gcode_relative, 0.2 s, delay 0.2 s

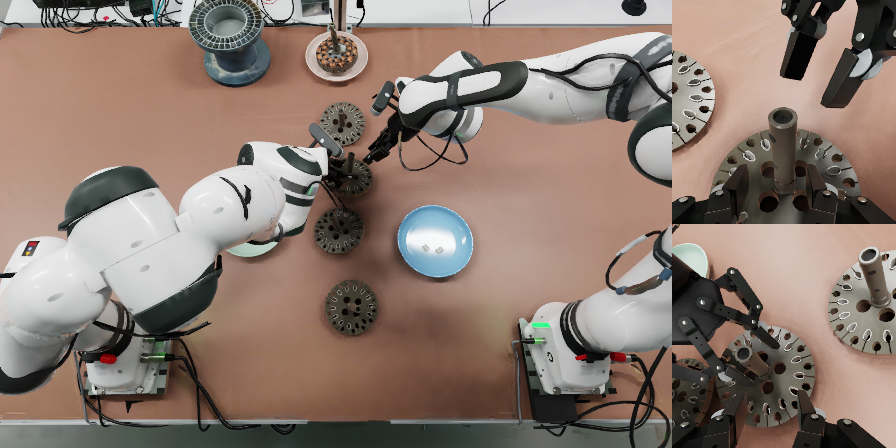R 448 -71 104, -11 53 -84, 88 -34 -32, 46. L 428 -5 51, 31 -62 -72, -80 -58 15, 51. Camera -93 25 1043, 34 0 -94, 0 -100 0

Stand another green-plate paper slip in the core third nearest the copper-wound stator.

T1 G91 G1 X-20.6 Y1.6 Z0.1 A3.2 B-0.1 C3.5 S50.0
T2 G91 G1 X-4.9 Y9.3 Z6.6 A0.3 B4.1 C1.2 S50.0
